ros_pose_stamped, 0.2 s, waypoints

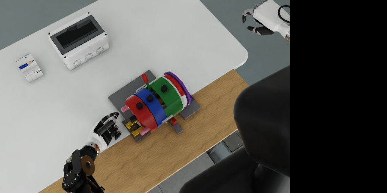R 437 -397 264, 30 60 -74, 78 29 56, 19, tips -110 117 151, -123 162 166, -106 114 121, -122 112 104, -143 110 95. L 454 96 90, 44 -84 31, 54 -3 -84, 3, tips 48 122 185, 51 163 195, 52 125 145, 71 130 131, 93 133 126. Camera 27 244 1173, 36 -22 -91, -52 -85 0
right_pose: {position: {x: 0.4368, y: -0.3970, z: 0.2644}, orientation: {x: -0.473, y: -0.804, z: -0.360, w: 0.022}}
right_gripper: {position: 0.0193}
right_thumb: {thumb_x: -0.1099, thumb_y: 0.1169, thumb_z: 0.1506}
right_index: {index_x: -0.1235, index_y: 0.1621, index_z: 0.1655}
right_middle: {middle_x: -0.1063, middle_y: 0.1140, middle_z: 0.1211}
right_ring: {ring_x: -0.1220, ring_y: 0.1121, ring_z: 0.1041}
right_little: {little_x: -0.1433, little_y: 0.1100, little_z: 0.0952}
left_pose: {position: {x: 0.4535, y: 0.0959, z: 0.0903}, orientation: {x: 0.001, y: 0.587, z: -0.717, w: 0.377}}
left_gripper: {position: 0.0035}
left_thumb: {thumb_x: 0.0485, thumb_y: 0.1218, thumb_z: 0.1854}
left_index: {index_x: 0.0511, index_y: 0.1628, index_z: 0.1953}
left_middle: {middle_x: 0.0524, middle_y: 0.1248, middle_z: 0.1447}
left_ring: {ring_x: 0.0706, ring_y: 0.1296, ring_z: 0.1312}
left_little: {little_x: 0.0927, little_y: 0.1331, little_z: 0.1257}

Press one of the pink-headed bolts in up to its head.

right_pose: {position: {x: 0.4376, y: -0.3968, z: 0.2653}, orientation: {x: -0.473, y: -0.804, z: -0.360, w: 0.024}}
right_gripper: {position: 0.0252}
right_thumb: {thumb_x: -0.1098, thumb_y: 0.1171, thumb_z: 0.1506}
right_index: {index_x: -0.1234, index_y: 0.1617, index_z: 0.1655}
left_pose: {position: {x: 0.4548, y: 0.0952, z: 0.0912}, orientation: {x: 0.001, y: 0.586, z: -0.716, w: 0.379}}
left_gripper: {position: 0.0015}
